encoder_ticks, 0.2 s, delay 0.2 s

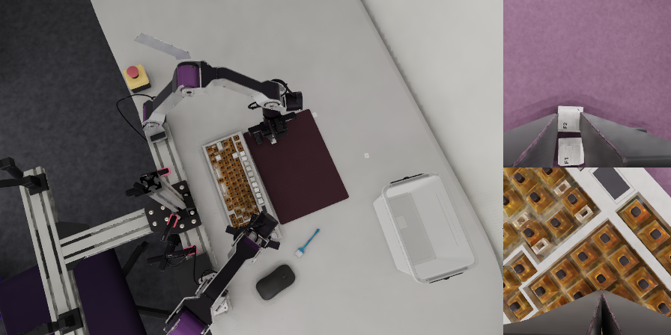R joints 31 78 27 -23 -5 -18, 189 -162 34, 17 20 -96, 77 -64 0, 0. L joints -18 125 80 -41 19 71, 368 115 20, -2 -33 -94, -100 -2 3, 14. Camera 149 -227 1201, 9 22 -97, 93 -36 0
2401,2938,2359,1782,1995,1843,0,1848,3466,2959,1578,2267,2860,14

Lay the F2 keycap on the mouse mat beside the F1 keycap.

2401,2944,2357,1785,1995,1843,0,1848,3469,2961,1589,2268,2861,0
